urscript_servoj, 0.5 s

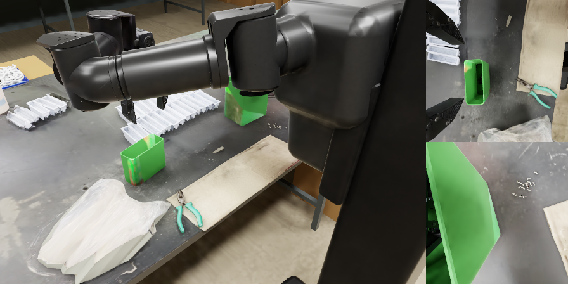R joints -79 -41 98 -72 33 -39 57, 486 -234 45, 9 -2 -100, 21 98 0, 19. L joints -82 59 -85 -100 -11 -37 -84, 413 240 192, 0 0 -100, -21 98 0, 103. Camera -404 630 740, 64 -50 -58, -62 -79 0
servoj([-1.3706, -0.7219, 1.7079, -1.2500, 0.5694, -0.6863, 0.9960]) # right
rq_move(207) # right
servoj([-1.4352, 1.0361, -1.4834, -1.7400, -0.1902, -0.6502, -1.4702]) # left
rq_move(1) # left

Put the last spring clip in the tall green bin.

servoj([-1.4580, -0.7964, 1.6654, -1.4140, 0.4355, -0.6746, 1.1697]) # right
rq_move(198) # right
